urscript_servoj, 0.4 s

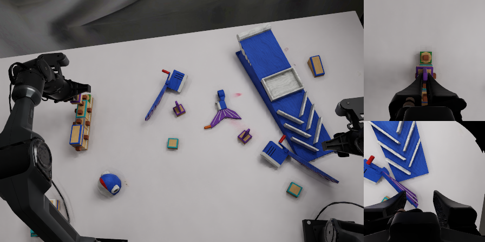R joints -18 67 -42 1 59 -17, 203 -356 140, 16 -3 -99, -1 -100 3, 48. L joints 17 121 -96 -3 57 14, 463 377 107, 26 0 -96, -5 -100 -1, 5. Camera -4 -1 843, 42 6 -91, -8 -99 -10
servoj([-0.3121, 1.1694, -0.7397, 0.0116, 1.0326, -0.3014]) # right
rq_move(133) # right
servoj([0.2945, 2.1049, -1.6758, -0.0559, 0.9941, 0.2523]) # left
rq_move(241) # left

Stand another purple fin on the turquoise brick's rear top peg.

servoj([0.2951, 2.1267, -1.6523, -0.0593, 0.9646, 0.2424]) # left
rq_move(255) # left
